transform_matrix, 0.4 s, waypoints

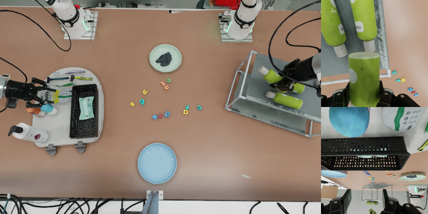R 543 -480 198, -1 84 -55, -100 -2 -1, 58. L 516 502 318, -16 -27 -95, 87 -49 -1, 47. Camera 882 21 1035, -33 0 -95, 0 100 1
right matrix: 0.022 -1.000 -0.014 0.543 -0.545 -0.024 0.838 -0.480 -0.838 -0.011 -0.545 0.198; gripper: 0.058
left matrix: 0.459 0.873 -0.164 0.516 0.830 -0.487 -0.271 0.502 -0.316 -0.011 -0.949 0.318; gripper: 0.047

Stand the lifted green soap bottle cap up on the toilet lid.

right matrix: -0.006 -1.000 0.007 0.514 -0.622 0.009 0.783 -0.328 -0.783 0.000 -0.622 0.266
left matrix: 0.259 0.956 -0.142 0.500 0.846 -0.295 -0.444 0.333 -0.466 -0.005 -0.885 0.299; gripper: 0.007
